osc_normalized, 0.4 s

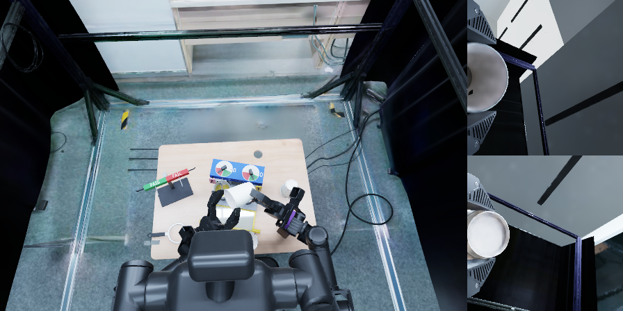R 316 -97 409, 37 74 56, 41 41 -82, 64. L 286 -35 434, 53 -53 66, -82 -51 26, 88. Camera 9 -38 1379, 42 -1 -91, -5 -100 -1

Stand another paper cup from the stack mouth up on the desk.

[0.000, 0.006, -0.006, -0.001, 0.000, 0.011, -0.64, -0.002, -0.001, -0.001, 0.000, 0.000, 0.000, -0.48]
